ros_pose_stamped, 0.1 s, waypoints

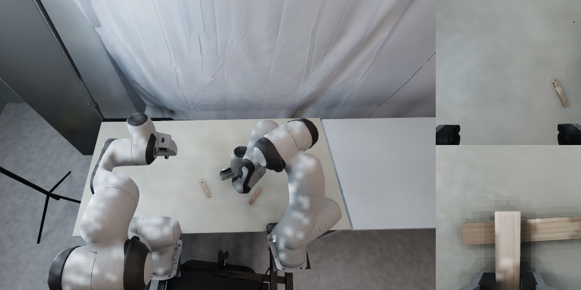R 342 -92 19, -1 1 -100, 29 -96 -1, 17. L 326 290 326, -1 0 -100, -3 -100 0, 78. Camera -163 42 1281, 49 -3 -87, -5 -100 0
right_pose: {position: {x: 0.3420, y: -0.0925, z: 0.0194}, orientation: {x: -0.989, y: -0.146, z: 0.003, w: 0.003}}
right_gripper: {position: 0.0170}
left_pose: {position: {x: 0.3256, y: 0.2896, z: 0.3264}, orientation: {x: 1.000, y: -0.016, z: -0.007, w: 0.002}}
left_gripper: {position: 0.0780}

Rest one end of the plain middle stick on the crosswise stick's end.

right_pose: {position: {x: 0.3418, y: -0.0769, z: 0.0267}, orientation: {x: -0.984, y: -0.178, z: 0.001, w: 0.000}}
right_gripper: {position: 0.0000}
